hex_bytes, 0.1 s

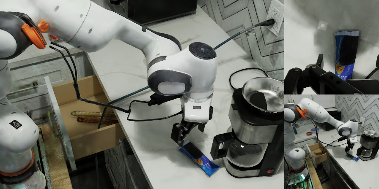R 151 869 693, 0 100 1, 77 -1 64, 88. Camera 940, 0 70 71, 100 0 0

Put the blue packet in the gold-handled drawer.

800800800800800800000
